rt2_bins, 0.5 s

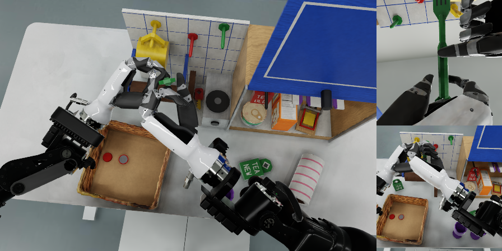R 407 54 331, 98 10 14, -12 99 8, 18, tips -3 145 196, -3 167 212, -19 118 166, -41 124 160, -62 131 156. L 411 62 296, 6 -97 24, 88 16 45, 12, tips 13 124 200, 15 158 215, 27 115 170, 49 119 164, 70 124 158. Camera 176 0 757, 32 3 -95, 13 -99 1

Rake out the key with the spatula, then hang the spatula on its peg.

0 121 128 130 131 138 114 255 128 130 126 128 126 128 128 128 128 128 128 128 128 128 128 128 128 128 128 128 128 255 128 128 128 128 128 128 128 128 128 128 128 128 128 128 128
